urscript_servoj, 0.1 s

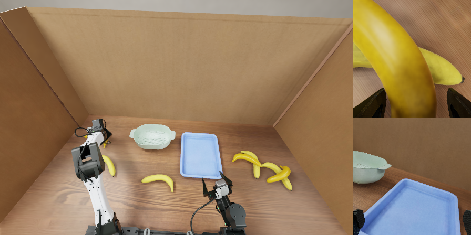R joints 6 0 -1 1 -14 -9, 234 -187 199, 94 33 0, 32 -93 17, 92. L joints 24 138 105 -20 -8 -31, 532 521 44, 48 38 -79, 79 -57 21, 58. Camera -49 -19 901, 69 3 -72, 6 -100 2
servoj([0.1073, -0.0001, -0.0204, 0.0259, -0.2491, -0.1652]) # right
rq_move(0) # right
servoj([0.4183, 2.4011, 1.8245, -0.3532, -0.1479, -0.5335]) # left
rq_move(93) # left

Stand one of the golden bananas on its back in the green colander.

servoj([0.4173, 2.4041, 1.8280, -0.3567, -0.1515, -0.5212]) # left
rq_move(213) # left
